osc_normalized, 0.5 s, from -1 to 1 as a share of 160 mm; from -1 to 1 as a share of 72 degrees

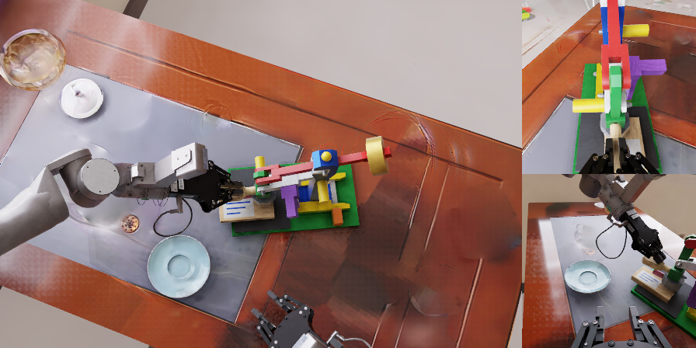R 233 -16 129, 37 86 -34, 93 -36 11, 30. L 414 109 86, 38 -78 -50, -90 -43 0, 6. Camera 149 -37 1093, 29 11 -95, 35 -94 0

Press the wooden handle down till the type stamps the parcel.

[0.000, 0.000, 0.000, 0.000, 0.000, 0.000, 0.16, -0.002, 0.001, -0.017, 0.002, 0.002, 0.001, 0.84]
